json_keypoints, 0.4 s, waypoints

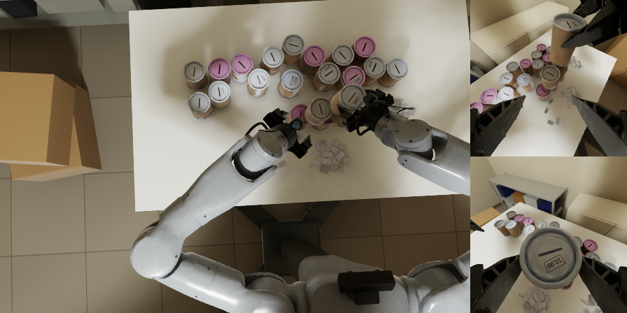R 498 -72 326, 61 35 -71, 50 -86 1, 69. L 433 78 309, 39 -49 -78, -78 -63 1, 81. Camera 253 253 1490, 9 0 -100, -6 -100 0
{"right": {"points": [424.6, -114.1, 410.4, 475.9, -33.4, 325.2, 520.7, -110.4, 325.9]}, "left": {"points": [386.6, 136.2, 402.5, 393.6, 45.8, 309.0, 472.5, 109.5, 308.3]}}

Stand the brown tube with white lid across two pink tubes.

{"right": {"points": [428.5, -95.7, 409.7, 481.9, -19.7, 324.2, 521.8, -87.0, 325.1]}, "left": {"points": [378.4, 151.7, 410.4, 387.6, 58.4, 319.6, 466.7, 123.7, 318.5]}}
